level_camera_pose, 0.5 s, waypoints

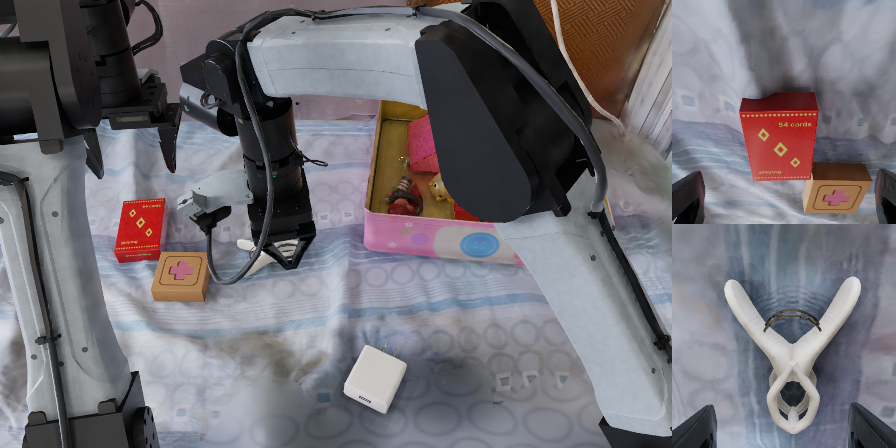R -61 511 441, 5 100 -4, -18 5 98, 63. L -245 457 517, 3 98 -20, 100 -1 10, 84. Camera 548, 0 74 67, 100 0 0
R485628360505600496482505598063 L439614379503598480600499510084

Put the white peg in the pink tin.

R484631360502600499482501598062 L439614379503598481599499510083
